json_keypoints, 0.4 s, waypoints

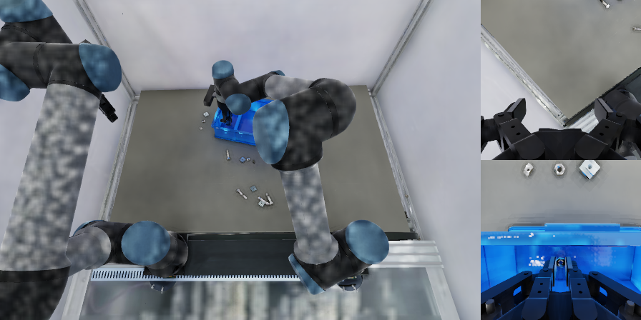R 555 99 42, 0 0 -100, 97 -26 0, 12. L 314 409 415, 1 -2 -100, -64 -77 1, 85. Camera -150 12 967, 48 3 -88, 0 -100 -4
{"right": {"points": [555.0, 98.6, 161.7, 538.9, 102.7, 41.7, 570.2, 94.3, 41.6]}, "left": {"points": [312.9, 411.2, 535.2, 280.0, 369.0, 415.6, 347.1, 449.6, 414.7]}}

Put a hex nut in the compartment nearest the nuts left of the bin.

{"right": {"points": [558.4, 98.5, 152.6, 547.4, 101.4, 32.6, 569.7, 95.8, 32.7]}, "left": {"points": [313.1, 411.0, 535.7, 280.2, 368.8, 416.1, 347.3, 449.5, 415.3]}}
